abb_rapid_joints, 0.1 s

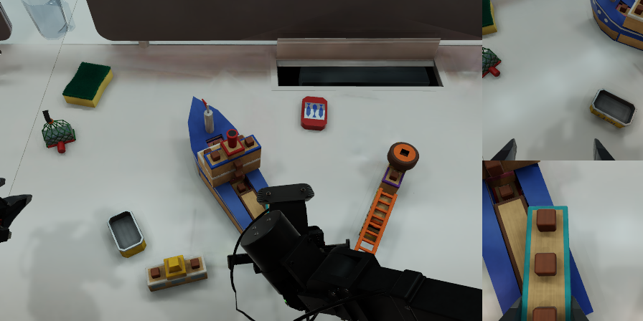R joints 52 91 50 -13 31 33, 299 -62 79, 68 8 -73, 13 -99 1, 31. L joints 25 63 50 -38 40 40, 305 321 187, 67 -38 -64, -49 -87 0, 51. Camera -3 -8 719, 57 2 -82, 3 -100 0
T_ROB_R: MoveAbsJ [51.5,90.6,49.9,-12.9,31.1,33.5], vmax, fine, tool0;
T_ROB_R: g_MoveTo 31.3;
T_ROB_L: MoveAbsJ [24.7,62.8,49.9,-38.2,39.5,40.4], vmax, fine, tool0;
T_ROB_L: g_MoveTo 50.8;

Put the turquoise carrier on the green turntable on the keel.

T_ROB_R: MoveAbsJ [51.6,90.5,49.2,-12.5,30.8,33.9], vmax, fine, tool0;
T_ROB_R: g_MoveTo 0.0;
T_ROB_L: g_MoveTo 51.9;
